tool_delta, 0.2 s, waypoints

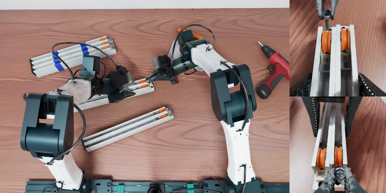R -6 842 380, -88 41 -23, -27 -4 96, 11. L -87 856 346, 75 64 20, 26 0 -97, 42. Camera 900, -4 94 34, 100 4 0

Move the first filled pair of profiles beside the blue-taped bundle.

R496499502501502500489 L500500500499500501458
